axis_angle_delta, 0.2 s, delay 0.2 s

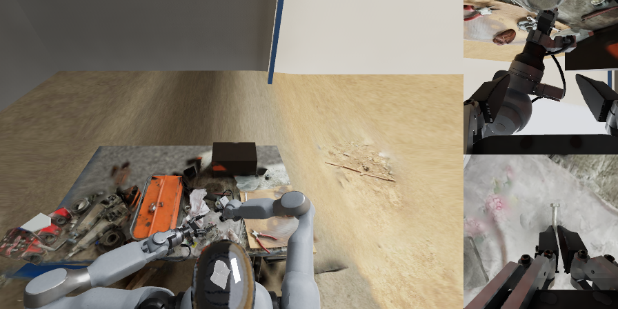R 536 45 27, 29 23 -93, 62 -78 0, 8. L 417 113 228, 61 -67 -42, 74 67 0, 79. Camera -95 -19 1244, 71 1 -71, 1 -100 0

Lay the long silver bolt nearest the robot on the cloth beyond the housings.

right position: 0.1 -0.3 -0.1; rotation: -0.53 -0.12 -0.84 0.4; gripper: 0.0
left position: 0.0 0.0 0.0; gripper: 7.9
